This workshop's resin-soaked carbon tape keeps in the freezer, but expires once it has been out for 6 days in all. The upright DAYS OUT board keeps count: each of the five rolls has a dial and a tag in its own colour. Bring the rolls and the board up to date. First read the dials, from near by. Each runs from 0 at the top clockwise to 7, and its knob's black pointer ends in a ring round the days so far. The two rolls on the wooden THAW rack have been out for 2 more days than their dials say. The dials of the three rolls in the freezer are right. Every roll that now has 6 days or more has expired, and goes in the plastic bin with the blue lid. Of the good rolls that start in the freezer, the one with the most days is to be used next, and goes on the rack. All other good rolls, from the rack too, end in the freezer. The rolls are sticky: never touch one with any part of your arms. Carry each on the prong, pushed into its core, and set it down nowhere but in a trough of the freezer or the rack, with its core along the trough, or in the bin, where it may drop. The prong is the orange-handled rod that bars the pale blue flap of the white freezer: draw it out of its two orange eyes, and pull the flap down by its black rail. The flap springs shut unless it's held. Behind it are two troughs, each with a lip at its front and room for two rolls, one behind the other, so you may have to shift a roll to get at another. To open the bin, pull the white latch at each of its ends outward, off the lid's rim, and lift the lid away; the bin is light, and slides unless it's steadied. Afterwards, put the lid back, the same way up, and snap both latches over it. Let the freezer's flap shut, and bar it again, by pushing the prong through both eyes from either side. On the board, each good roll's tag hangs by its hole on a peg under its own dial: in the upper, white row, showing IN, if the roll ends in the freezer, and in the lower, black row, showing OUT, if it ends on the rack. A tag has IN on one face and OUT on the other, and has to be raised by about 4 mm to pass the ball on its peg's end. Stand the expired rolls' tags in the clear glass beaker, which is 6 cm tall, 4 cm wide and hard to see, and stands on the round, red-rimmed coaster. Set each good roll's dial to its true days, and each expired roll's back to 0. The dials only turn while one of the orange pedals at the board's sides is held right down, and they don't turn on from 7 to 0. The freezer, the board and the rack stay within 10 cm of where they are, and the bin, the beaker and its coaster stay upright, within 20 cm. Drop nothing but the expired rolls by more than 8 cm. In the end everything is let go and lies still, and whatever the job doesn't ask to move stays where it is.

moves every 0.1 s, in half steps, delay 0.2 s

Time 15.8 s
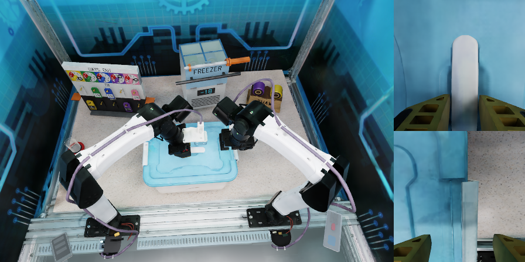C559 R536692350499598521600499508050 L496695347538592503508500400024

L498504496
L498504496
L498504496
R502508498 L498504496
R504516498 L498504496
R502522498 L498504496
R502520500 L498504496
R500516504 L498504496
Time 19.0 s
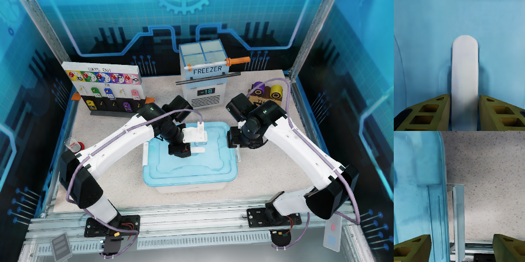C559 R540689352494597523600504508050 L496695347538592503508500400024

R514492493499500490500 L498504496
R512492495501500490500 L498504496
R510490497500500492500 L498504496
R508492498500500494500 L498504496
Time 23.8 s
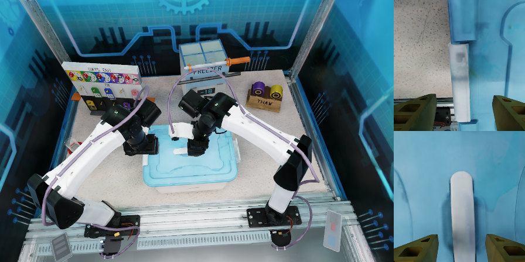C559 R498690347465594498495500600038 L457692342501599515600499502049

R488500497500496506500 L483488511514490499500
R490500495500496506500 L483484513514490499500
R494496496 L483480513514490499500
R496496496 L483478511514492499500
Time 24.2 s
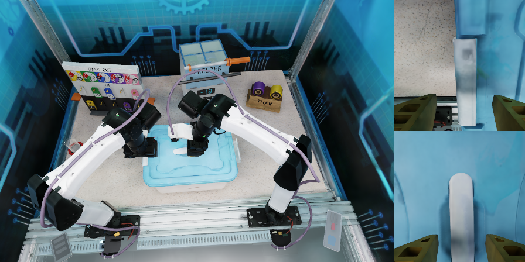C559 R497691347464593499493499600038 L457694342500599514600499503049

R498494498 L485476511514492499500
R500494498 L483478509514492499500
R502496498 L488480507512494499500
R502496500 L492486508508496500500
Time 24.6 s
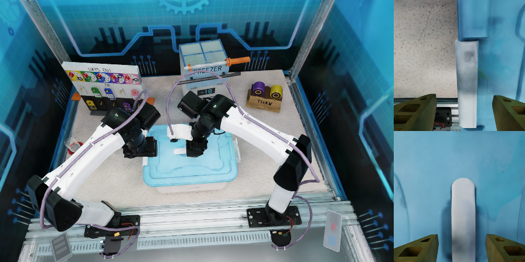C559 R496691347463593498492499600038 L456693342500599516600499505049

R502496500 L498494506
R504496500 L500498504
R502496500 L502498504
R502496500 L504498502
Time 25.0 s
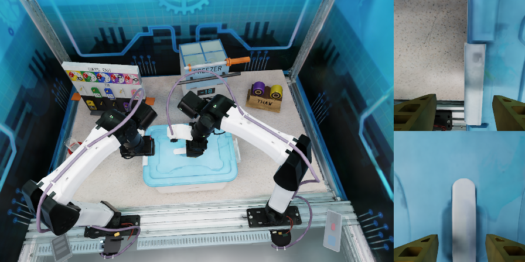C559 R496691347463593497492500600038 L455692343500598520600499507049

R502496500 L504498502
R502496500 L502498502
R502496500 L502498502
L502498502
L502498502
L502498502
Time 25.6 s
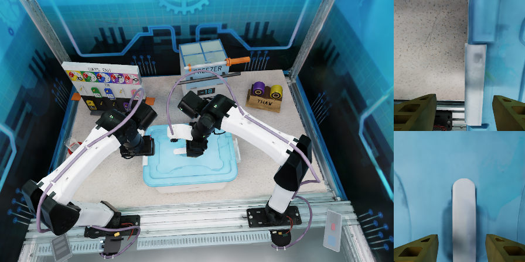C559 R496691347463593498492499600038 L454692343500598520600499507049

hold
hold
hold
hold
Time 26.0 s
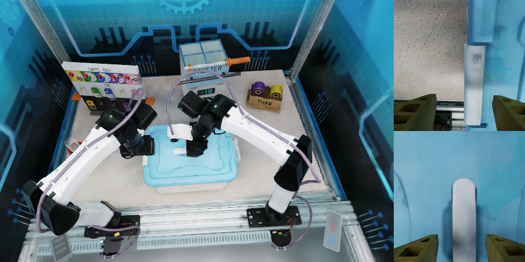C559 R496691347463593498492499600038 L455691343500598520600499507049

R502510500 L502508500
R502522502 L500518500
R502532502 L500524500
R498538506 L498534498
R494526508 L494538494
R492512508 L494538494
R492508506 L494528494
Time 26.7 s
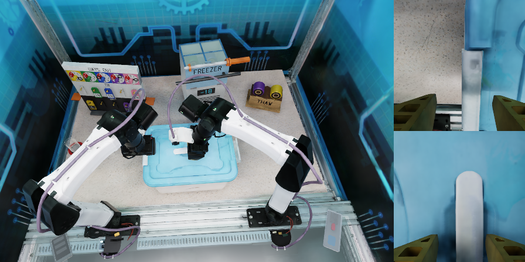C559 R497695346464593497492500600038 L455694344500598521600498507049

R494506506 L496518492
R496506504 L496512492
R496508504 L495512490
R498506502500500500472 L495512488
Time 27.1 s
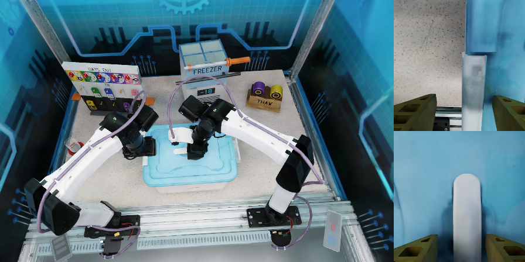C559 R496695346463593497492500600038 L455696345500598521600498508049

R498506502500500500472 L493512488
R500506500500500498486 L493512488
R500506500498500498487 L495512488
R500506500498500498487 L495510490494500504500
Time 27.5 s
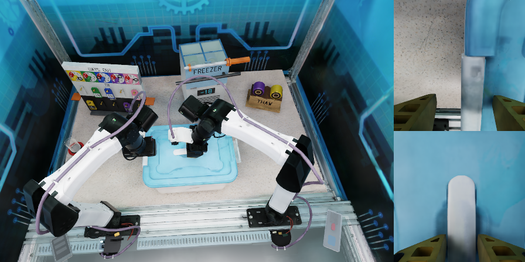C559 R496695347462593498492499600024 L455696345501597523600497508049

R500506502498500498487 L494510492494500504500
R500506500 L487508489494500504500
R500506500 L477506489494500504500
R500506500 L469506490494500504500
R500506500 L461506488494500506500
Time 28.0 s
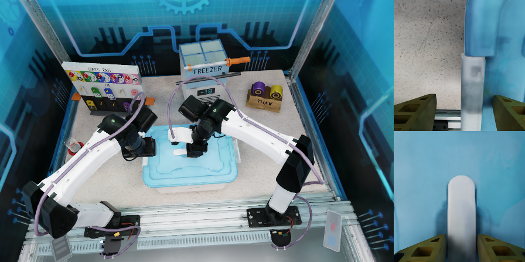C559 R496695347462593498492499600024 L455696345503597524600495507049

R500504500 L457506487494502508500
R500506500 L457504485494502508500
R500504498 L453504485493502510500
R500504498 L449504485493500512500
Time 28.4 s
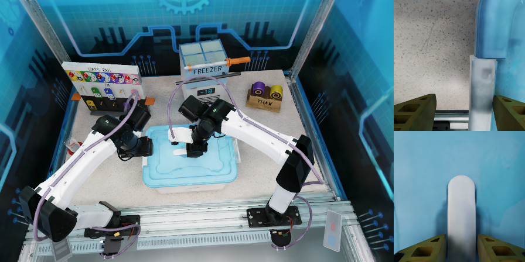C559 R496695347462592498492499600024 L452696345505597523599493507050

R502504500 L457504483493500512500
R502504500 L467504484493500512500
R502504500 L481484485495502510500
R502504498 L490462495
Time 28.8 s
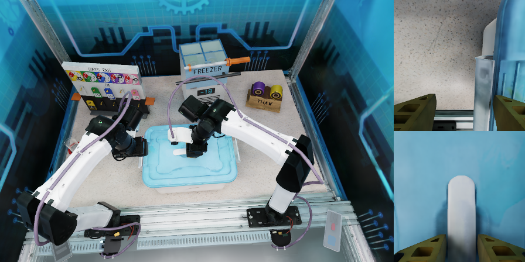C559 R496695347462592498492499600024 L447698344502598520600496508050

R502504500 L494452500
R502504500 L504448506
R502504500 L508454506
L510460505
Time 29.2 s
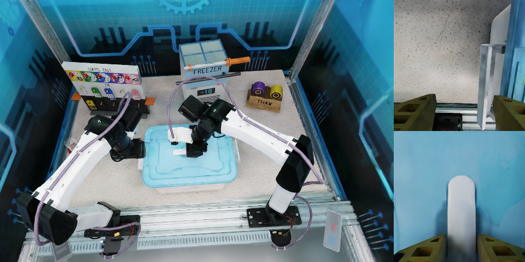C559 R496695347462592498492499600024 L446695343501598519600498507050

L510462505
L512462505
L514462505506496498500
L512464505506496498500
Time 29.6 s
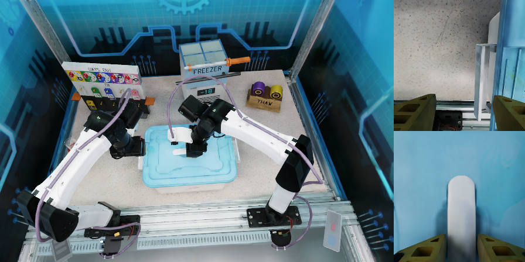C559 R495695347462592498492499600024 L447692343500598518600499506050

L508468504506496498500
L506472506506496500500
L506476506506496500500
L506476506506496498500
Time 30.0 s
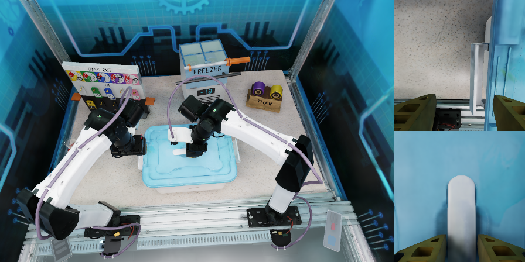C559 R495695347462592498492499600024 L448690343500598518600499506050

L504476506506496498500
L504476506506498498500
L504480506
L502490502
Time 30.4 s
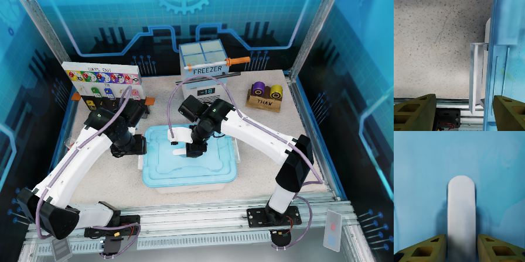C559 R495695347462592498492499600024 L448689343500598520600498507050

hold
hold
hold
hold
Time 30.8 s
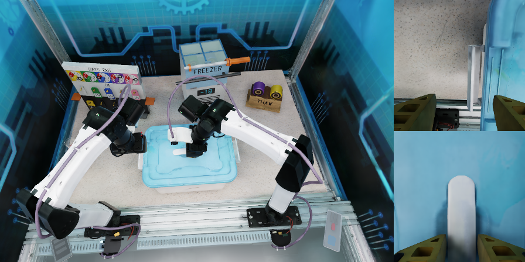C559 R495695347462592498492499600024 L448688343500598520600498508050

R500494500 L489492513
R500486500 L477486525
R502474500 L468482530
R504466496 L466484528
R508462494 L475488519498506500500
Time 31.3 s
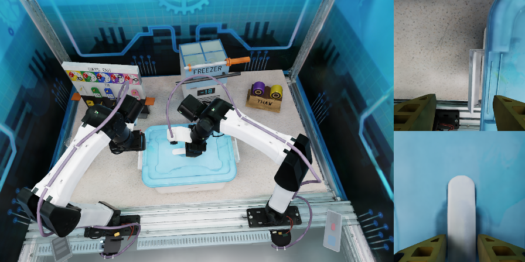C559 R495695348463593497491499600024 L446686347499598522599498510050

R508456494 L483492513498508498500
R508452494 L489494509496508498500
R508448494504502504490 L492496508496506496500
R506446496506502506490 L494496508496506496500
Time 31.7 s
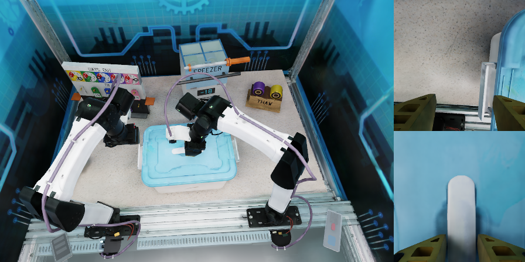C559 R495694347465594495491501600024 L441684350498598522599500510050

R504444498506502508490 L492496506498506496500
R502444500508504508490 L494496508498506496500
R502448500507502510490 L496496506498506494500
R500454500507504510490 L500498504498506494500
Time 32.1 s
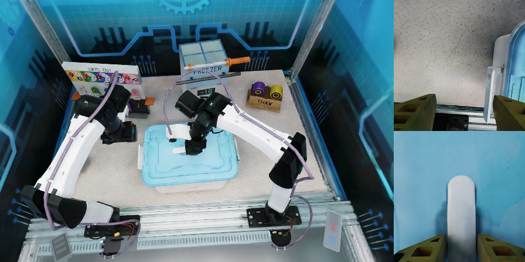C559 R496691347466594495491502600024 L440683351497598522599501510050

R500458502507504510490 L502500500498506494500
R498458502507502510490 L506502498496506494500
R498458504507504510490 L506500498498504494500
R498458504507504510490 L506500498498504494500
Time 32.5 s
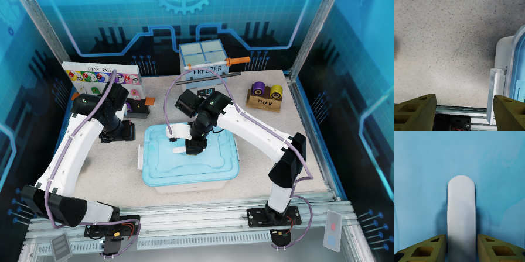C559 R496691347467594494491503600024 L438682352496598522600502509050

R498464502507502510490 L506500498498504494500
R502472500506502508490 L506500498498504494500
R504476498504502506490 L504500500
R504478498504502506490
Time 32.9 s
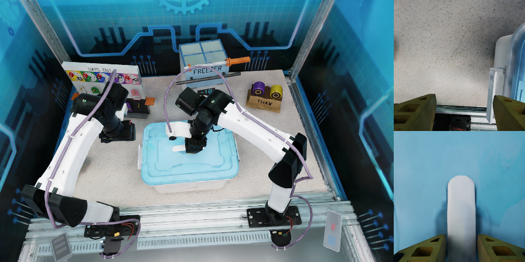C559 R495688347465594495491501600024 L439683352498598521600500508050

R502480498504502506490
R502486498
R500496500
hold
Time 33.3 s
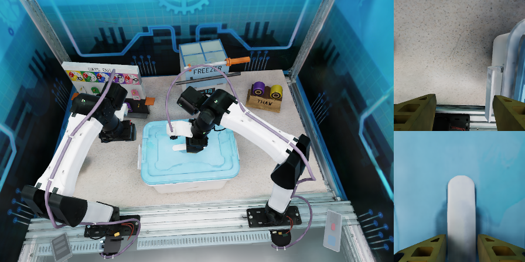C559 R496685347463593497491499600024 L439683352500598521600499507050

R496506502
R496504502
R498504502
R498504502
